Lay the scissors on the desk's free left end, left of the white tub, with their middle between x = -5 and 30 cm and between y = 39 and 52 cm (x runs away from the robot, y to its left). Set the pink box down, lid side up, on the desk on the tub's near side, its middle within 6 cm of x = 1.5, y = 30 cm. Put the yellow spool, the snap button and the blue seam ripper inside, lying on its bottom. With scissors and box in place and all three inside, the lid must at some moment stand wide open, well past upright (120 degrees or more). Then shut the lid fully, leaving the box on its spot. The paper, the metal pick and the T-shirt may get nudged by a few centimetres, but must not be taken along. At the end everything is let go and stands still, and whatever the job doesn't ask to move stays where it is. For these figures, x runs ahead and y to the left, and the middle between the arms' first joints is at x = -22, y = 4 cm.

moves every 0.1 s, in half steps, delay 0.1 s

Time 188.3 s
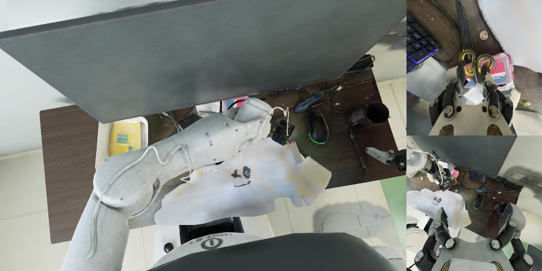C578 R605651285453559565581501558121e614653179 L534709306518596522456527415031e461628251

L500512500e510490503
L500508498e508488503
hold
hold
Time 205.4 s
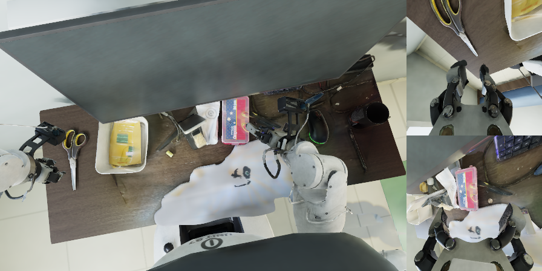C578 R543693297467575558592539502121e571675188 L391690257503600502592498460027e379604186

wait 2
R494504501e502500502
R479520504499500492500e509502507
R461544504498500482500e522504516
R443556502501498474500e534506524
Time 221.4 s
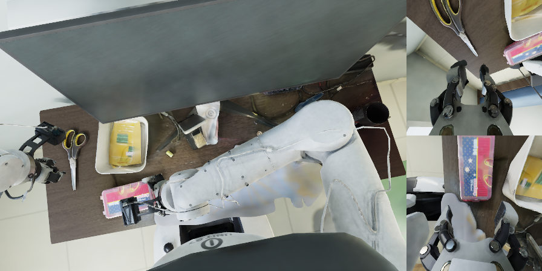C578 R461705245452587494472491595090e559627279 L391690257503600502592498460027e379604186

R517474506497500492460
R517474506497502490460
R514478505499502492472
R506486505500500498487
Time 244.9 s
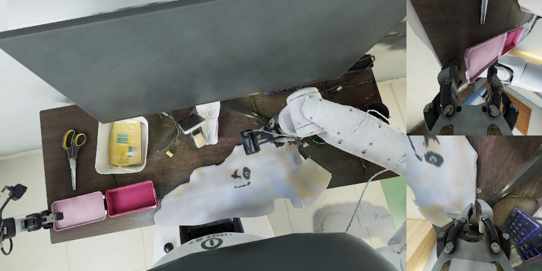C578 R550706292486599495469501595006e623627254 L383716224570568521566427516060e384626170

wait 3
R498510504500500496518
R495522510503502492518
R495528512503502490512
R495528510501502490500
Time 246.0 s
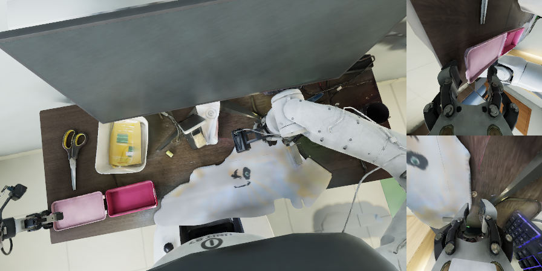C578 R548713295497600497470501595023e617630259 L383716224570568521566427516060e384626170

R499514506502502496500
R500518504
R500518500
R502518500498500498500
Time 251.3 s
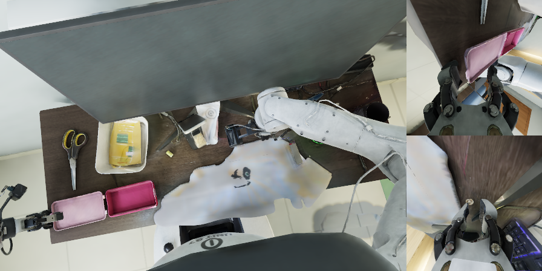C578 R546722301503600499471502596024e609630266 L383716224570568521566427516060e384626170

R503500492498500500500
R505502492e500490504
R505502492e500488504
R505498494498500498500
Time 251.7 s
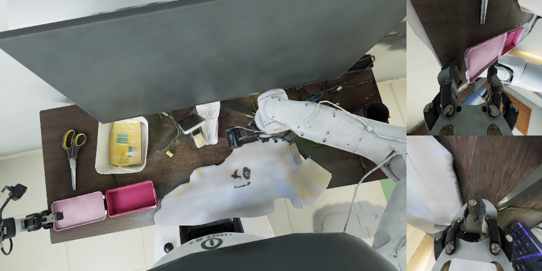C578 R547722299503600498471503596024e609630266 L383716224570568521566427516060e384626170

R501498494
hold
hold
hold
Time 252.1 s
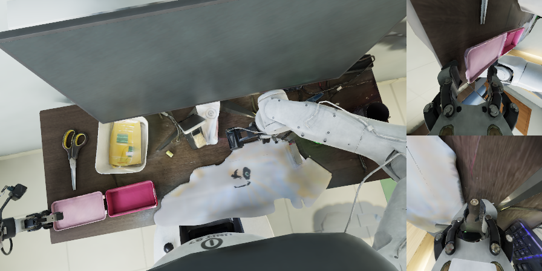C578 R547722298503600497471504596024e609629266 L383716224570568521566427516060e384626170

hold
R500502500
R500506500
R500508500
R502510498
R502510496
R502510496
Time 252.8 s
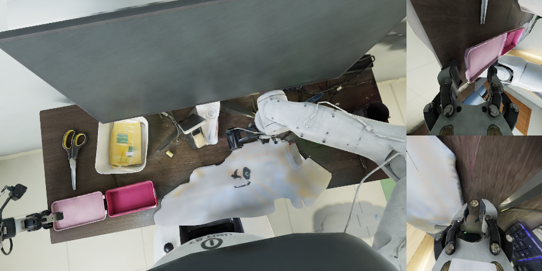C578 R547723298503600497471503596024e609629266 L383716224570568521566427516060e384626170

R502506498
R502504500
R502504498
R502504498
R502504498
R502504498
R502504498
R502504498
R502504498
R502504498
R502504498
R502504498
R502504498
R502504498500502500484
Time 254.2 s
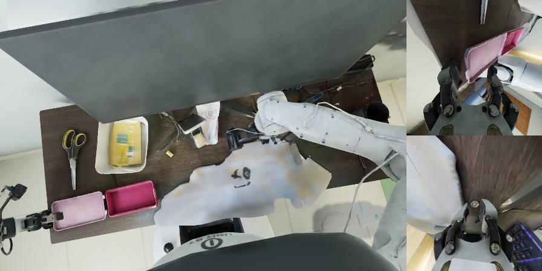C578 R547724298503600498471503596024e609630266 L383716224570568521566427516060e384626170

R502504498500502500484
R502504498498500500490
R502504498498500500493
R502504498500500500493
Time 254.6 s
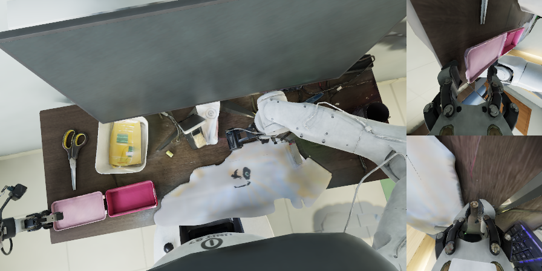C578 R547724298503600498471503596016e609630266 L383716224570568521566427516060e384626170

R502504498500500500493
R502504498
R502504496
R502504496
R502504496
R502504496
R502504496
R502504496
R502504496
R502504496
R502504496
R502504496
R502504496
R502504496
R503482492497502506490e517490492
R500432480496500520490e551468471
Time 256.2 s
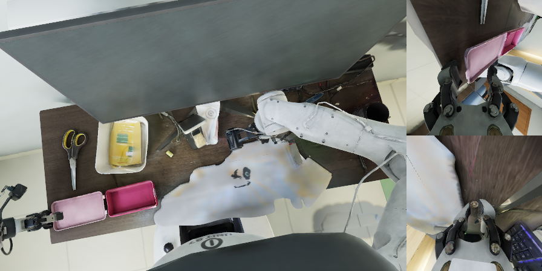C578 R547723297502600496471504596016e612628265 L383716224570568521566427516060e384626170

R497384474497498530490e575450452
R496390483501498526490e565454455
R496442496503500514490e533476475
R498480502
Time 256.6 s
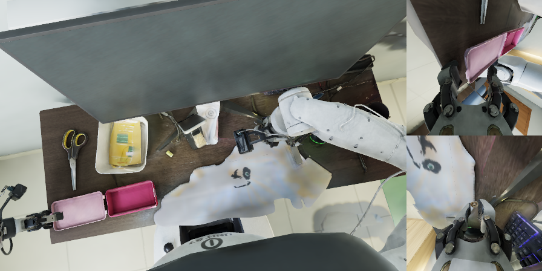C578 R547707292486599494470502595016e620623259 L383716224570568521566427516060e384626170

R498492504
R498494504
R497494506
R497494506
R500494504
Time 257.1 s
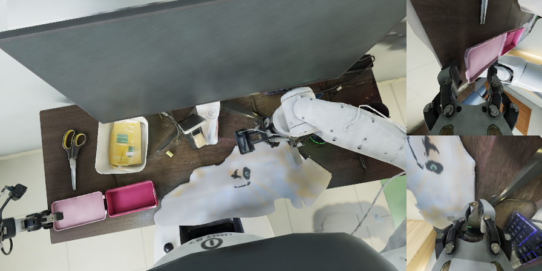C578 R547707293486599494470501595016e621622258 L383716224570568521566427516060e384626170

hold
hold
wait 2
R475498491498500504490e491502511
R417490467491500511490e466504533
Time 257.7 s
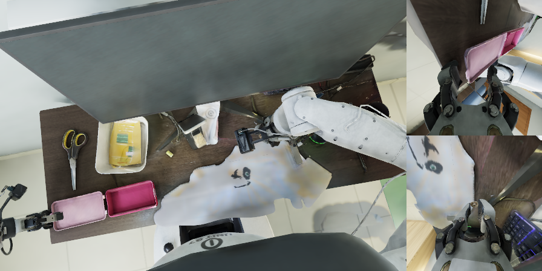C578 R545706293485599494471501596016e619622261 L383716224570568521566427516060e384626170

R358482435482498518490e438506556
R338476413478496518490e421502566
R361476411480496514490e421498558
R412482436487496507490e444496538
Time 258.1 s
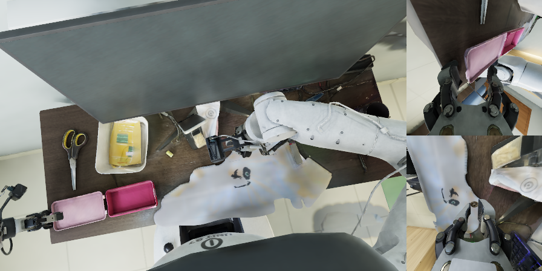C578 R516702278473594481471511595016e609622269 L383716224570568521566427516060e384626170

R465494470494498501490e474498517
R495502493
R502504498
hold
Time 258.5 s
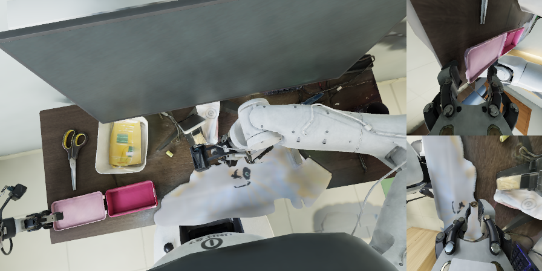C578 R512701274472593478470513594016e603622272 L383716224570568521566427516060e384626170

hold
R494504497e494500503
R475504491496500500490e477502512
R450506483494498501490e453502523
R425510472492498501490e430502531
R407512462490500501490e410500535
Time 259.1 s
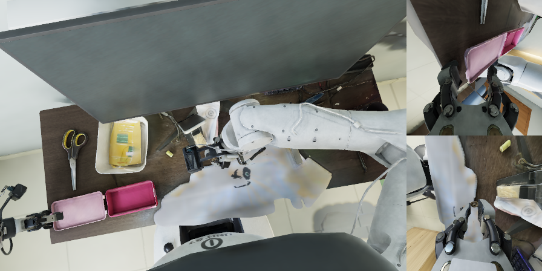C578 R503702271471592474470517594016e594622276 L383716224570568521566427516060e384626170

R394514453492500499490e392498533
R387514448494498497490e378494527
R382514439494498497490e368492516
R384516438e365488506
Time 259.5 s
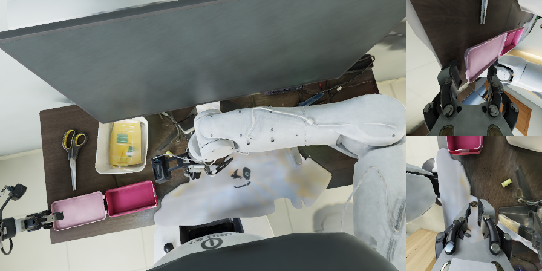C578 R483704262471591470471522593016e576622280 L383716224570568521566427516060e384626170

R390518436502500496490e366486492
R398516435505500494490e371484480
R406512436506500497490e382482474
R419510443508500499490e399484467
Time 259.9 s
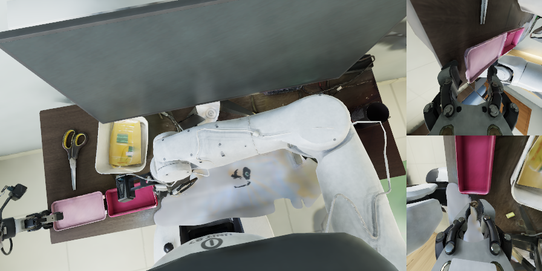C578 R459707247473592471473522594016e548619278 L383716224570568521566427516060e384626170

R437508453508498499490e419486467
R453506465e440490474
R472504481e464494482
R488504495e485496492
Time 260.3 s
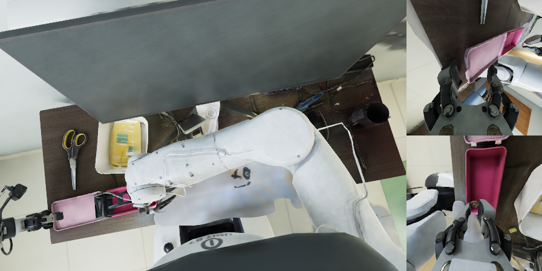C578 R449708240474593474472519594016e535617274 L383716224570568521566427516060e384626170

hold
hold
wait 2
R494516497502502500490e491508493
R478550496e472528479
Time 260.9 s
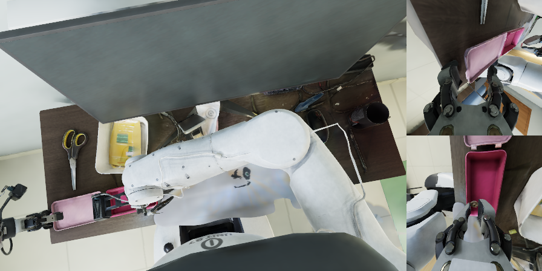C578 R448709240473593475472518594016e533617272 L383716224570568521566427516060e384626170

R471578489e460546464
R475568487e465542466
R489534491e484522482
R496510496
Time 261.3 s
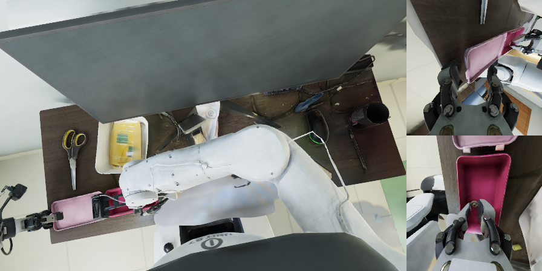C578 R443720239473593475473517595016e528622268 L383716224570568521566427516060e384626170

hold
R500502496
R500502496
R502502496
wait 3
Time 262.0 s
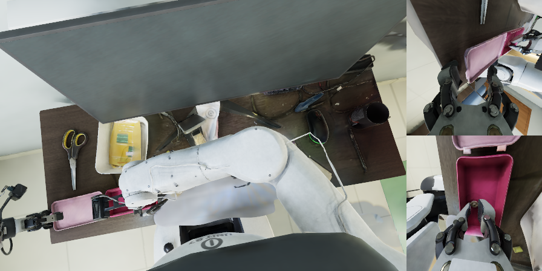C578 R443720238473593475473517595016e527623267 L383716224570568521566427516060e384626170

hold
R500498500500502500515
R500498500500502500515
R500498500500500500512
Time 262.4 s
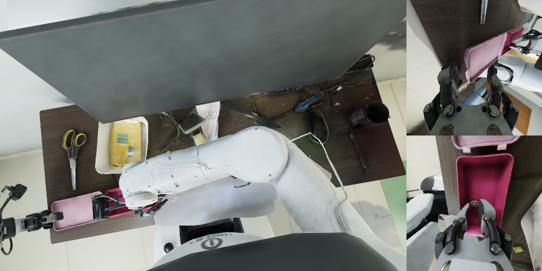C578 R444720238473593475473517595027e527623267 L383716224570568521566427516060e384626170

Re506510501
Re506510501
hold
hold
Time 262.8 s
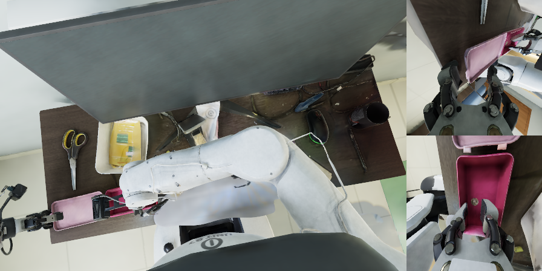C578 R443720238473593475473518595029e528624268 L383716224570568521566427516060e384626170

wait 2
R506488503502498500500e505492507
R523458508506488499500e514466520
R542424519515476495500e525432531
R554404524521472496500e531412533
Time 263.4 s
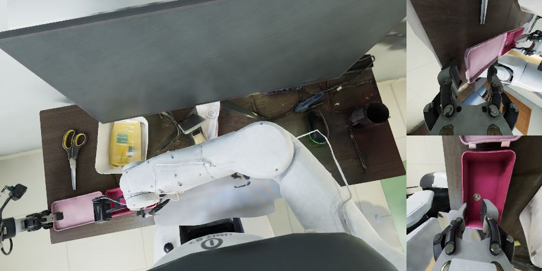C578 R448713239477595477466514593029e531618270 L383716224570568521566427516060e384626170

R554410518520472498500e531414527
R541436514514480497500e522438516
R517470508506492499500e510472505
R504492504
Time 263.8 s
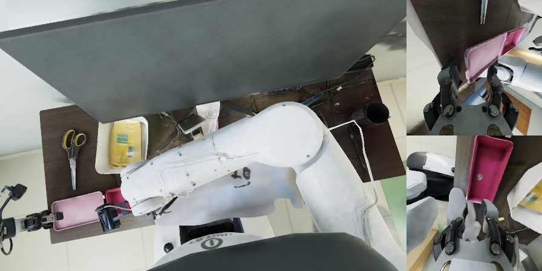C578 R456700242482597484454506589029e535607274 L383716224570568521566427516060e384626170

hold
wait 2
R504494496500494500500e508508505
R513482491496478502500e529532515
R524470499493464505500e558564522
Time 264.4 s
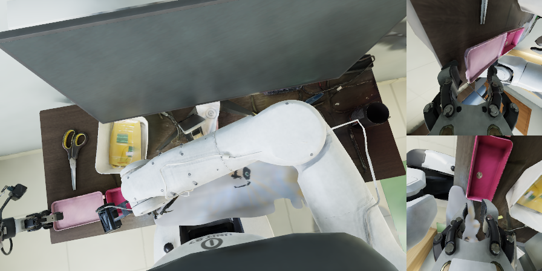C578 R457699242483597482447506585029e539610276 L383716224570568521566427516060e384626170

R535468530499460510500e580586524
R541476567509464511500e589592515
R541488585517476508500e578582504
R529496565514488505500e552556499
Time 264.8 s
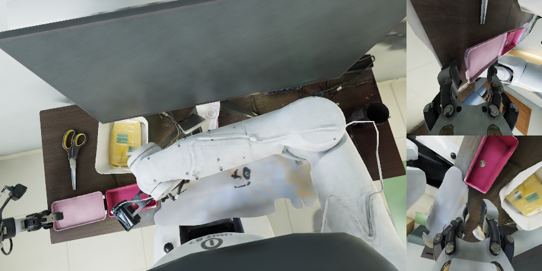C578 R464694252483597484428499569029e550621279 L383716224570568521566427516060e384626170

R512498523e524526499
hold
hold
hold
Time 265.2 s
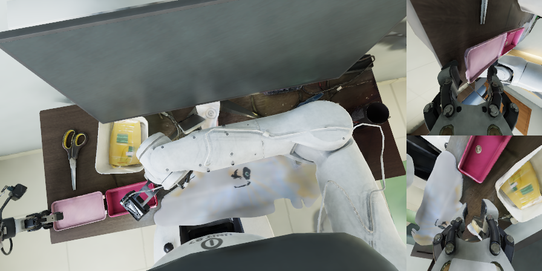C578 R467694258482597487426495567029e556628278 L383716224570568521566427516060e384626170

hold
R499508512502498500500e502512496
R500530538510494501500e503536488
R505556569518494498500e506560479
R517576582523494492500e509574469
R526576575521494490500e510570467
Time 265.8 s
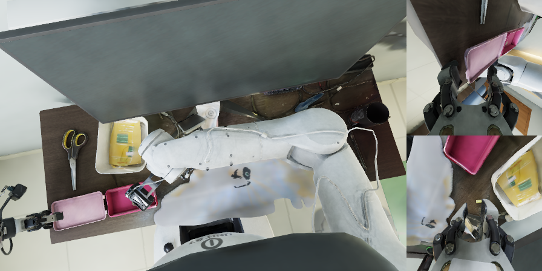C578 R467700268483598497422488562029e557635276 L383716224570568521566427516060e384626170

R525556547511498493500e509550475
R512526517e505522488
R504508502
hold
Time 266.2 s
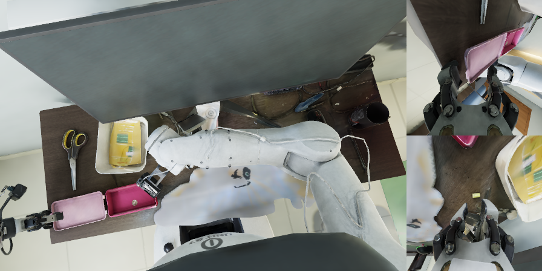C578 R471709276487599504420487559029e558644272 L383716224570568521566427516060e384626170

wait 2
R497518506e496502498
R494556517e491508493
R499588524e485514488
R508578519e489514489
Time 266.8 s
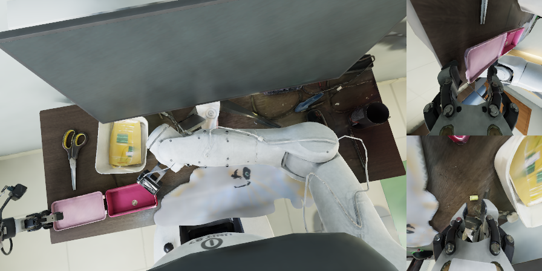C578 R469718280485599504421486559029e557644271 L383716224570568521566427516060e384626170

R509540507e495506493
R502510500
hold
hold
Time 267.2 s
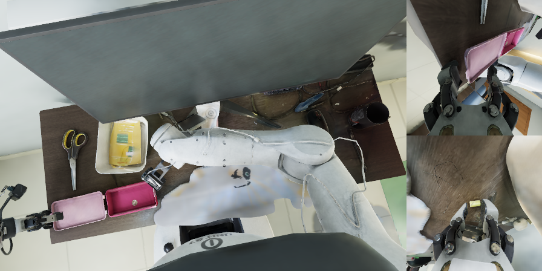C578 R470723281486599504421487560029e556646270 L383716224570568521566427516060e384626170

hold
R500500500500498498483
R500500500500498498483
R500500500500500500488
R500500500500500500491
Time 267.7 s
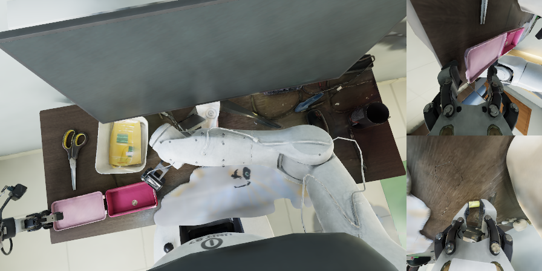C578 R470723280487599504420487559021e556645270 L383716224570568521566427516060e384626170

R500500500500500500491
R500500500500500500491
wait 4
R495480485e502494504
R491438453502500502490e505484513
R496406425e508474517
R505418432500496500490e506476515
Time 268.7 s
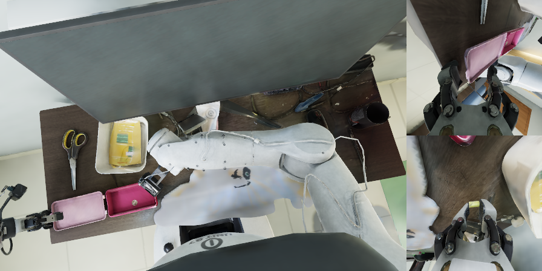C578 R470713272487599504421487560021e556644271 L383716224570568521566427516060e384626170

R505460468e503488508
R500488496
hold
hold
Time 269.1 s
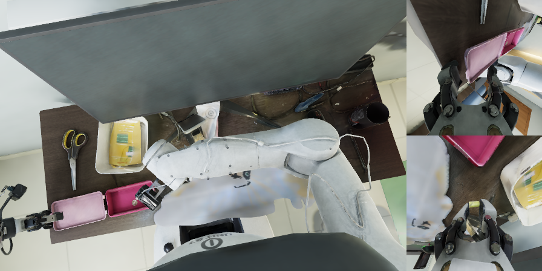C578 R470708268487599504420487559021e556641273 L383716224570568521566427516060e384626170

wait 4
R495500491496502502490e496498502
R483500466488506501490e486490503
R471502435478510502490e469478505
R457500407468516501490e455466505
R454498403466524498490e445456504
